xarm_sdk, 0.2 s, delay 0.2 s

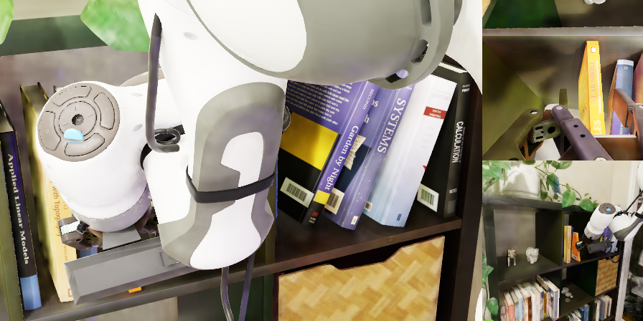R 598 134 101, 67 -30 -68, 24 95 -19, 49. Camera -198 371 532, 83 -41 -37, -44 -90 0
arm.set_servo_cartesian([598.4, 133.8, 100.8, -164.5, 45.2, 176.9])
arm.set_gripper_position(481)

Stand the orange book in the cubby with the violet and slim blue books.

arm.set_servo_cartesian([631.1, 137.6, 98.9, -165.4, 47.3, 177.1])
arm.set_gripper_position(487)
